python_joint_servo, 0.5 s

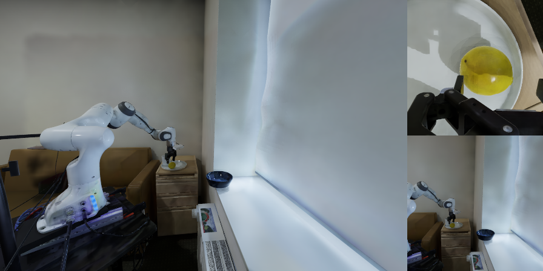R joints 51 60 -42 -83 45 124 -109, 667 228 265, -3 0 -100, -97 -22 3, 88. Camera -118 -785 702, 78 61 -13, 62 -79 2
arm.servo_j([0.881, 1.044, -0.730, -1.451, 0.791, 2.156, -1.896])
arm.gripper.move(0.088)

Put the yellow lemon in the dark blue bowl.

arm.servo_j([0.855, 1.119, -0.705, -1.394, 0.830, 2.205, -1.863])
